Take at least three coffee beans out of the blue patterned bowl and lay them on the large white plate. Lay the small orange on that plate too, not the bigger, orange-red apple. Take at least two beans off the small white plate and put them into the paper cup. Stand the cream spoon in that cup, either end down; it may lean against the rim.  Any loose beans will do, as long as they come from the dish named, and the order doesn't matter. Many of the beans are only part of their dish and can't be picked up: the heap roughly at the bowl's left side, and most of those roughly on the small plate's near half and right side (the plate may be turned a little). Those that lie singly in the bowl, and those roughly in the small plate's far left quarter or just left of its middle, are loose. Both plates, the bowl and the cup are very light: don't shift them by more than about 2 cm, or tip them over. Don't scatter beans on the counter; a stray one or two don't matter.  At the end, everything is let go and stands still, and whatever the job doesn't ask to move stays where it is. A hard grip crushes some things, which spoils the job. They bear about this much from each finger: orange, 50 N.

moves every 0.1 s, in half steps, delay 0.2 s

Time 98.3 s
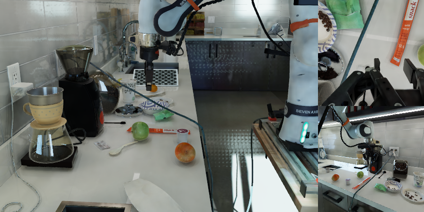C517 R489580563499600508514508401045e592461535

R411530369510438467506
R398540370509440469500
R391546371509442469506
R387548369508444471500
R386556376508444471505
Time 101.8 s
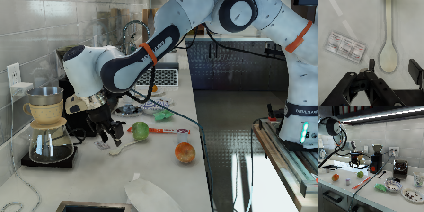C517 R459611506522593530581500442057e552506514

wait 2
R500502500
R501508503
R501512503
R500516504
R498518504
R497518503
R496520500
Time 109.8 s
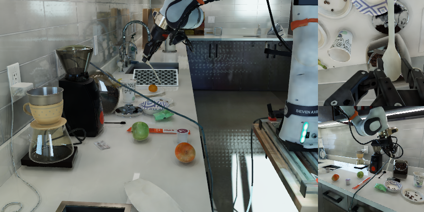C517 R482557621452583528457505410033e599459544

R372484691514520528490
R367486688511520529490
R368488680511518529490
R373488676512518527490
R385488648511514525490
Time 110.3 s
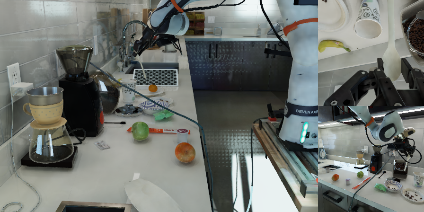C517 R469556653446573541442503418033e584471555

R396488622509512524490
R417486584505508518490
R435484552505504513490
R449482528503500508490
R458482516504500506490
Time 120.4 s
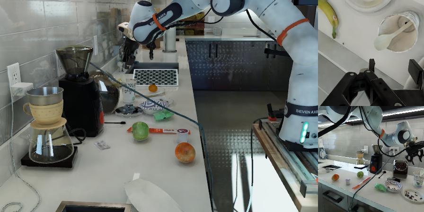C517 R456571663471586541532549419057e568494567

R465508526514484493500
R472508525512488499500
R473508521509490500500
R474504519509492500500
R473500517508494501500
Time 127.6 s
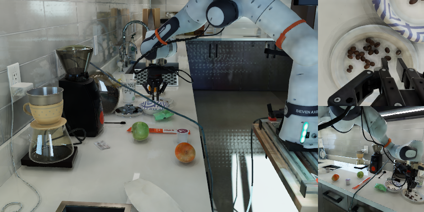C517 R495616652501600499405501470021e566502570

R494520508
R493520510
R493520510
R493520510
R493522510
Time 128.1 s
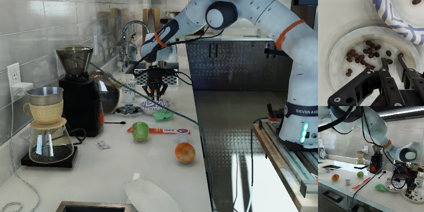C517 R495619652502600499405502470021e566503571

R493522510
R492522509
R493528510
R494532508
R494536508
R500500500500500500500
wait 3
R500504500500500500480
R501508498500500500480
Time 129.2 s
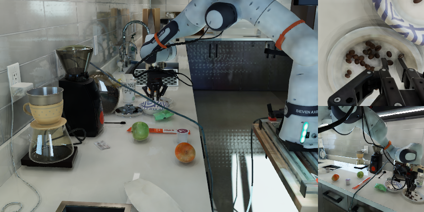C517 R495620652502600499405502470021e566504571

R503508499500500500482
R503508499500500500490
R503508499500500500490
R503508499500500500490
R503508499
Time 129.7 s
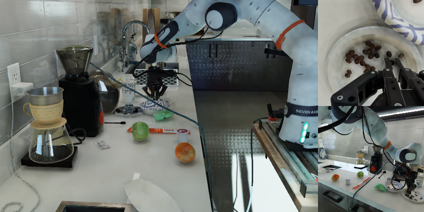C517 R495620652502600499405501470011e566503570

R503508499
R503508499
R503508499
R503508499
R503508499
R503486499
R501464498
R503422499
R503382499
R500334500
R501304498
R484302506502494501490
R468314512505490502490
R445358522518472510490
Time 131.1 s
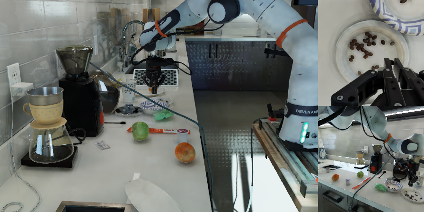C517 R493599653501600499405501469011e568497569

R429398532528456517490
R411440539534442522490
R395464545539436526490
R390478548541434527490
R390490552542434525490
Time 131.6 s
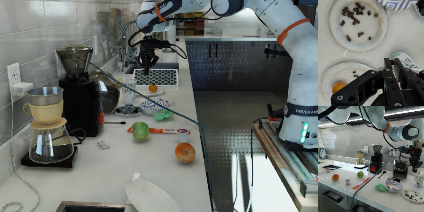C517 R479581659488598513414496449011e570493568

R409508547533448519490
R428520545525460513490
R447530540516476509490
R457534538511484505490
R467532531507490503490
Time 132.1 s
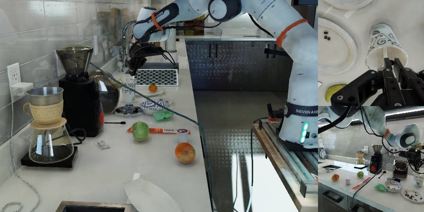C517 R464586664471593524432498426011e567499570

R471528527507492503490
R473520521507492505490
R477516518505492504490
R479512517505492504490
R482512516505492504490
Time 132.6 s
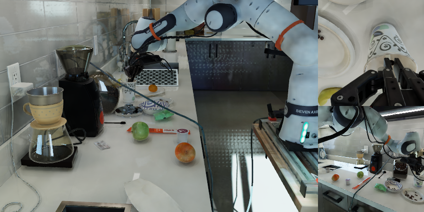C517 R461596667471592525433499425011e565507572

R483502514505492504490
R484492512505494502490
R484482511505494502514
R484476511503494503513
R486476511503494503513
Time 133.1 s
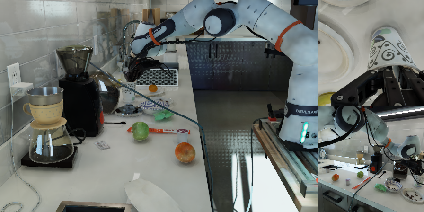C517 R461600668471592525434499425011e565511574

R487478510504494502500
R490484507504494502500
R495490502
hold
hold
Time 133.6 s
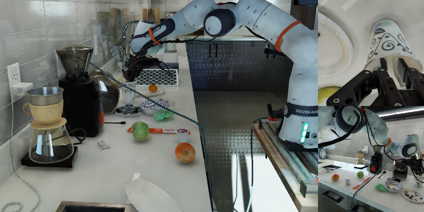C517 R459597669469591526435500424024e565512574

hold
hold
hold
hold
hold
hold
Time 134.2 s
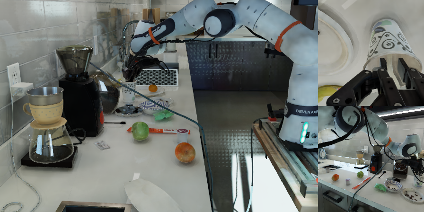C517 R459597669469591526436500423024e565512574

hold
R503480499
R503460497
R510432491
R520408485
R521396477501494494500
R522396470502488490500
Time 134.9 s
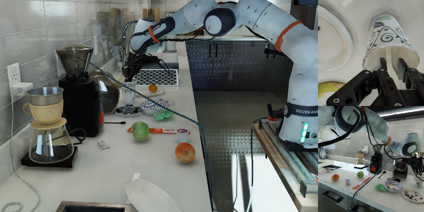C517 R458591670467590527436500423024e565509573

R519422471513470480509
R518450475524454471509
R513474480531444465512
R507488484533438464505
R504490486536436463510
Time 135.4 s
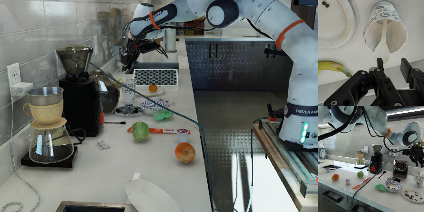C517 R457576667468590528453511412033e566503571

R498486490536436463506
R492482494537436466509
R485480495537434466500
R481478498536434468509
R476480500538432469505
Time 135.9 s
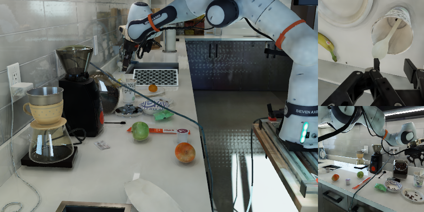C517 R455575666474590536496536407048e565503569

R473482501537432470509
R469484502539432471505
R475488502529452480505
R481492503518472488500
R486496502511488494500
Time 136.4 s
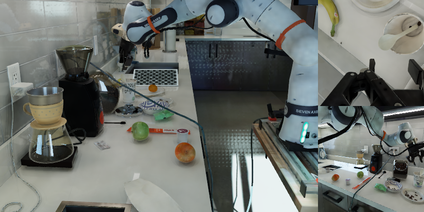C517 R452573666474587542540550423058e565503569

R489496504510494498500
R490496502507496499500
R490496502506498501500
R491498500
R494498499
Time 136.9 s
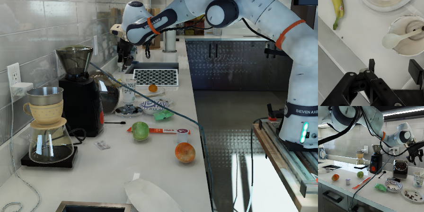C517 R451572666474586544546551427058e564503568

hold
hold
hold
hold
hold
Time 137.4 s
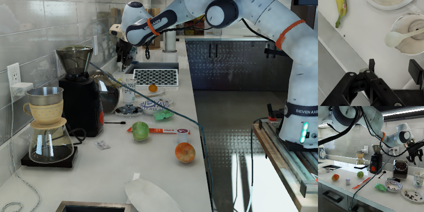C517 R450572666473585545546552429058e564504568

R510500511
R519498521
R532496536
R542494549
R544494548
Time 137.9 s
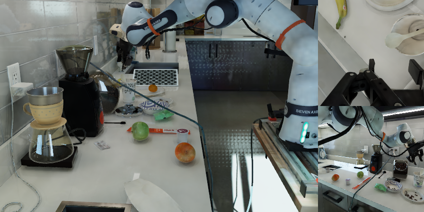C517 R451572668473585546545553428058e565504569

R542494543
R529496524498494499500
R516498507496494498500
R509498495496494498500
R505500489496494498500
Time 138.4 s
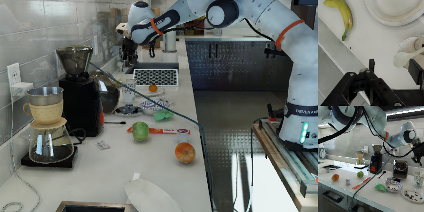C517 R457571676474584547543554428058e567504572

R505500489496494498500
R506498492496494498500
R508498492496496498500
R508498492
R508498492
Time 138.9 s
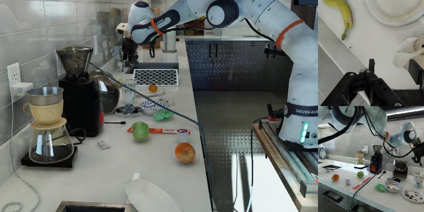C517 R457571676474584547545554429058e567503572

R507498494
R504498495
R503500497
hold
hold
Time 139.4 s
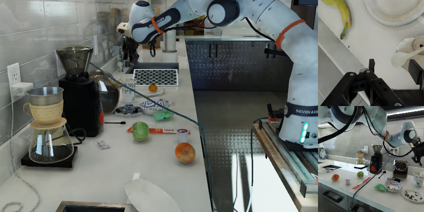C517 R458571675473585545545553428058e567502572

hold
hold
hold
hold
hold
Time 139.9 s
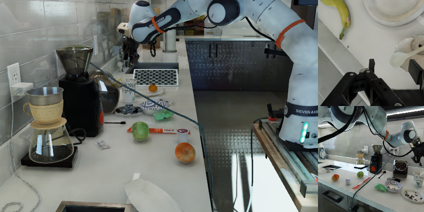C517 R458571675474585545545552428058e567502572

hold
hold
hold
hold
hold
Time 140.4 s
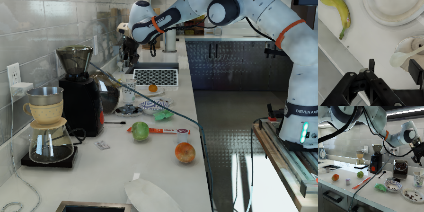C517 R458571675474585545545552428058e567502572

hold
hold
hold
hold
hold
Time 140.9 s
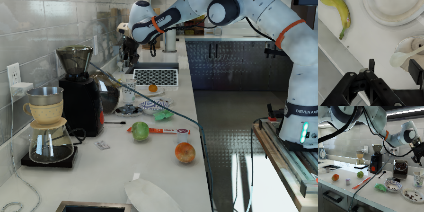C517 R458571675474585545545552428058e567502572

done
